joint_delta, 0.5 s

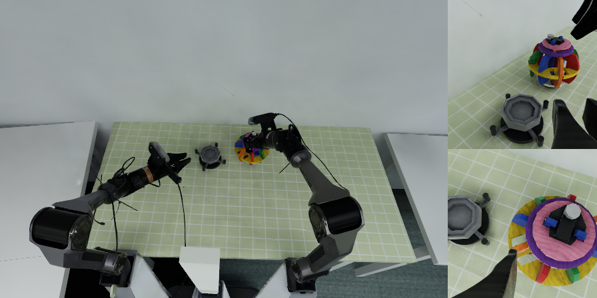R joints 17 95 -74 5 37 -7, 422 -163 184, 55 20 -81, 35 -94 0, 99. L joints -9 84 -31 58 -50 -35, 329 100 191, 61 -75 -24, -77 -63 0, 19. Camera -128 -32 944, 55 0 -83, 3 -100 2

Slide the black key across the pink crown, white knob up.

done
